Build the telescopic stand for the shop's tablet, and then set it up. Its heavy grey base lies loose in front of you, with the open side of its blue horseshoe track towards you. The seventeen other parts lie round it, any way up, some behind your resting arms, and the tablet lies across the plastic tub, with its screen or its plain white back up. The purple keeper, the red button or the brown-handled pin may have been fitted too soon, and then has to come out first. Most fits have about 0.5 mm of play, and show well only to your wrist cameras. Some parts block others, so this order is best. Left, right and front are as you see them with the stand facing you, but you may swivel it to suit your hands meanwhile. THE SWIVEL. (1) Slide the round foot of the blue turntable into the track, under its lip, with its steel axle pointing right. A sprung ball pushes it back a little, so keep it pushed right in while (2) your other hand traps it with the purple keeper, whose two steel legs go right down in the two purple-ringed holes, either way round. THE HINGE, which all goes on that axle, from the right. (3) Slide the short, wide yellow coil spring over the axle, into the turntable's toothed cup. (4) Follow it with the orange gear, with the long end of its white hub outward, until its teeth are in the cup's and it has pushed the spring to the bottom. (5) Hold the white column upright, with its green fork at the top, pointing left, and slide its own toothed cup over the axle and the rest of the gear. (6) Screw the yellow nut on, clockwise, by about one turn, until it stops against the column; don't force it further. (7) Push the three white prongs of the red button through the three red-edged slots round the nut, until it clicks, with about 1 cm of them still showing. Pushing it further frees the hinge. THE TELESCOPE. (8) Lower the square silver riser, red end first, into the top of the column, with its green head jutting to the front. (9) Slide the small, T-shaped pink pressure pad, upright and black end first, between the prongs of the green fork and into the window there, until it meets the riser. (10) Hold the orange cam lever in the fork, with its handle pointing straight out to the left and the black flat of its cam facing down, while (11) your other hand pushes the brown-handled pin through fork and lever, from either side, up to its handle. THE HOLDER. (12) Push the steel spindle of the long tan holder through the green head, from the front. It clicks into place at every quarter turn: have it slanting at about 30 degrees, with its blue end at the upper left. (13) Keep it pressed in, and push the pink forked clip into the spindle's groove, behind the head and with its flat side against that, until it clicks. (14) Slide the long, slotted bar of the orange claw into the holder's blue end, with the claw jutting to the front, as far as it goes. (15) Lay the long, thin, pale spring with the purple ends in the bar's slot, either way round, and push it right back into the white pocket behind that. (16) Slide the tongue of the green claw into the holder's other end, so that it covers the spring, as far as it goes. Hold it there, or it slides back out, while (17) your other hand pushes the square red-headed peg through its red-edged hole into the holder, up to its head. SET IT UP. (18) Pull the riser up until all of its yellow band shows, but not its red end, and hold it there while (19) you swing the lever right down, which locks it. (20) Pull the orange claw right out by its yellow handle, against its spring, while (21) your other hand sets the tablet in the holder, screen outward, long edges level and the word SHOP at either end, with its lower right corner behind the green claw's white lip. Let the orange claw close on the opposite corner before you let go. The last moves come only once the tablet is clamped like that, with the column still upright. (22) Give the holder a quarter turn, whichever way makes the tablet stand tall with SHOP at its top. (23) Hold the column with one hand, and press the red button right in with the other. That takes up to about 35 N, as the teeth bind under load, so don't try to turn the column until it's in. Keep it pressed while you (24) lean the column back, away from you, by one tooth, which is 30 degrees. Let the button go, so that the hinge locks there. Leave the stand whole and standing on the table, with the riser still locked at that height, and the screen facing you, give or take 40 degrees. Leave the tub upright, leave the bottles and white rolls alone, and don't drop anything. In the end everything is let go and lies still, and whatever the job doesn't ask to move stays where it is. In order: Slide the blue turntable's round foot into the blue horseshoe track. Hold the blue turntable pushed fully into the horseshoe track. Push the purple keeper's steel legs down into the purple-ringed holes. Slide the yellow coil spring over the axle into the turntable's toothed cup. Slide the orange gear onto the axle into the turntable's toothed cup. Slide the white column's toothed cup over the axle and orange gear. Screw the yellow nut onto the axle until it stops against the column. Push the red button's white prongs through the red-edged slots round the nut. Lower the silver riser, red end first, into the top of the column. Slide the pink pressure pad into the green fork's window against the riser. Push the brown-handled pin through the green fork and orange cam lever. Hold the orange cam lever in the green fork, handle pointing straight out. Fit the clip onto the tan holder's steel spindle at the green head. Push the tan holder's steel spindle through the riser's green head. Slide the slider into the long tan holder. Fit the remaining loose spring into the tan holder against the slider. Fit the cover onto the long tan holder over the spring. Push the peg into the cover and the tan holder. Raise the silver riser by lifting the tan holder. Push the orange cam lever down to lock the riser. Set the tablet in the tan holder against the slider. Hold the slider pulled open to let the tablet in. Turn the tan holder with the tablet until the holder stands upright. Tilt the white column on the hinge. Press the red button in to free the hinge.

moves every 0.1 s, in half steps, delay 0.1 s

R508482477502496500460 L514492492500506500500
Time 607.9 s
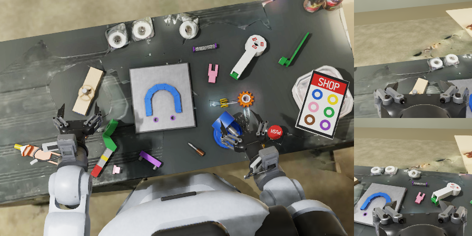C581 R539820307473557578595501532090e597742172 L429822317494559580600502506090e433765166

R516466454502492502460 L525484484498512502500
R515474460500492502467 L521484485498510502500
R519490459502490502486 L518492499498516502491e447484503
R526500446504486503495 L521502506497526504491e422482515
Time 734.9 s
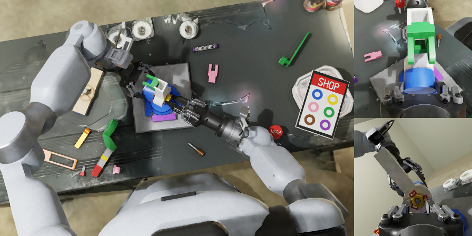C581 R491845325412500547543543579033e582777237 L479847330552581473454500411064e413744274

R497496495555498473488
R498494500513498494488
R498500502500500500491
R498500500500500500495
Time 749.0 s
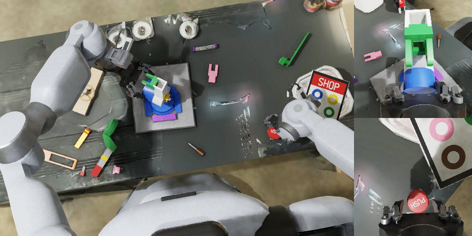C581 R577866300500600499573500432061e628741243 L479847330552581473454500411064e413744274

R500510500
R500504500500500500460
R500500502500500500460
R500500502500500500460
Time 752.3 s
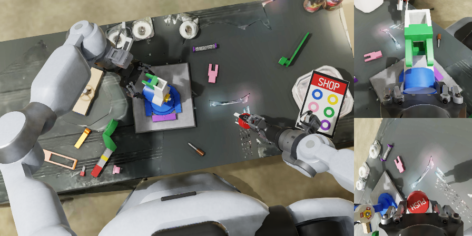C581 R547845308450576542561565454044e636727234 L479847330552581473454500411064e413744274

R439490510521494532490
R443498511519494530490
R441500512519492530490
R442502517521492530490
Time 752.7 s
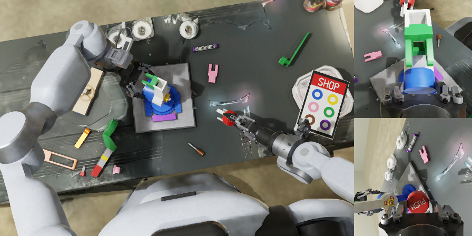C581 R534842310432555549546583469044e631737230 L479847330552581473454500411064e413744274

R442508517519494530490
R442514517517494531490
R442516517517492533490
R446520517515492531490
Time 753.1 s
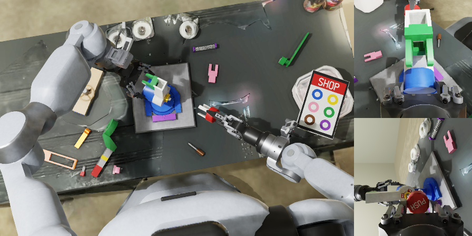C581 R519842312417526550522597486044e619754231 L479847330552581473454500411064e413744274

R448520518515492531490
R471516513509496518490
R477516514505498509490
R474508512506496511490
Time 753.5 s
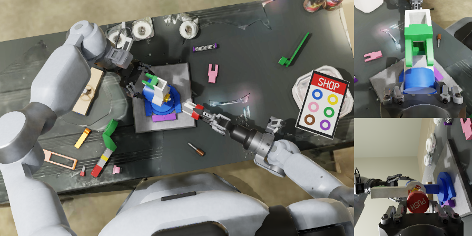C581 R511844315413510548508599494044e606765235 L479847330552581473454500411064e413744274

R461506512506496513490
R483508507503498507490
R488506508
R486502510
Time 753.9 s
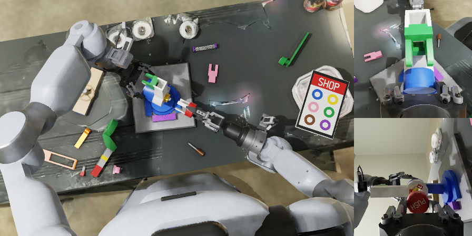C581 R506845317411503546502600497044e599770239 L479847330552581473454500411064e413744274

R480500509500500502490
R485500507
R487500506502500502490
R487500506
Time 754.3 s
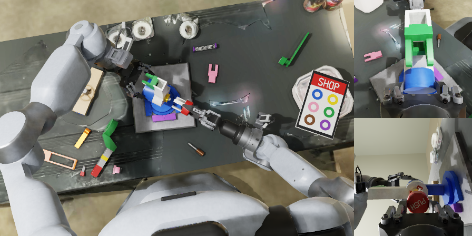C581 R502845318411502546501600497044e597771240 L479847330552581473454500411064e413744274

R487500506
R491500505
R495500503
hold
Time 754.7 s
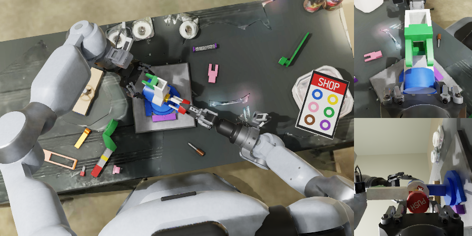C581 R500845319411501546500600498044e595772241 L479847330552581473454500411064e413744274

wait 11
R491500505
R482498511500498502490
R480498511
R486498510
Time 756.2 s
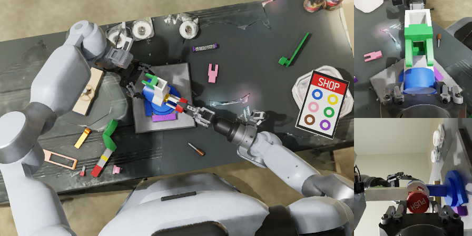C581 R498845320411501545500600498044e594772242 L479847330552581473454500411064e413744274

R491500503
R493500503
R491500505
R489500506
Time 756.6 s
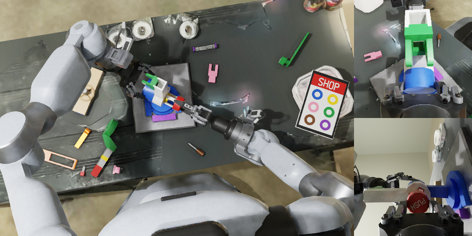C581 R496845321411501545500600498044e592773243 L479847330552581473454500411064e413744274

R485500507
R485500507
R484498509
R487500506
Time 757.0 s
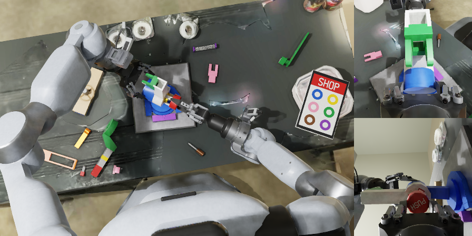C581 R493845323411501545500600498044e590774245 L479847330552581473454500411064e413744274

R486500508
R485500507
R491500505
hold
